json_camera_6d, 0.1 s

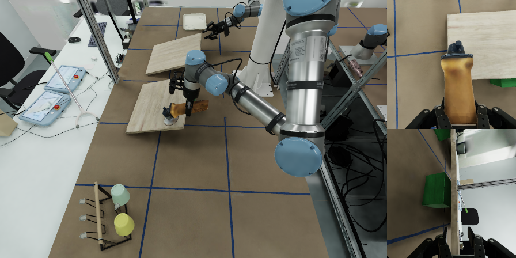R 86 -742 1556, -91 40 8, -32 -56 -76, 48. L -23 -94 1004, -10 58 81, 12 -80 59, 55. Camera 1000, -1 -57 -82
{"right": {"position": [0.086, -0.742, 1.556], "rotation": [0.264, 0.720, -0.642, -0.316, -0.564, -0.763], "gripper": 0.048}, "left": {"position": [-0.023, -0.094, 1.004], "rotation": [-0.988, -0.153, -0.008, 0.119, -0.801, 0.587], "gripper": 0.055}}

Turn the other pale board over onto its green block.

{"right": {"position": [0.090, -0.744, 1.555], "rotation": [0.264, 0.718, -0.644, -0.316, -0.567, -0.761], "gripper": 0.049}, "left": {"position": [-0.023, -0.093, 1.004], "rotation": [-0.988, -0.152, -0.008, 0.118, -0.801, 0.587], "gripper": 0.015}}
